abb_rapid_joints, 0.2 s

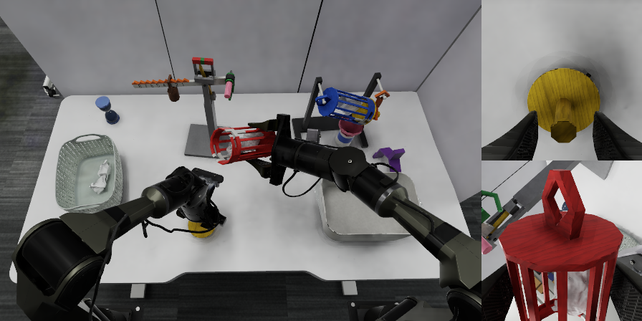R joints 29 88 -60 74 22 43, 351 -19 260, 52 72 -46, -72 9 -69, 71. L joints -38 101 -57 1 49 -12, 244 114 65, 1 -1 -100, -41 -91 0, 42. Camera -1 11 857, 46 0 -89, -1 -100 0
T_ROB_R: MoveAbsJ [29.1,88.0,-59.5,74.3,21.9,42.7], vmax, fine, tool0;
T_ROB_R: g_MoveTo 70.9;
T_ROB_L: MoveAbsJ [-38.0,100.8,-57.3,0.9,48.9,-11.7], vmax, fine, tool0;
T_ROB_L: g_MoveTo 42.3;

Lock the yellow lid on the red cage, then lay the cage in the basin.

T_ROB_R: g_MoveTo 30.6;
T_ROB_L: MoveAbsJ [-38.0,101.6,-55.7,1.0,46.6,-12.2], vmax, fine, tool0;
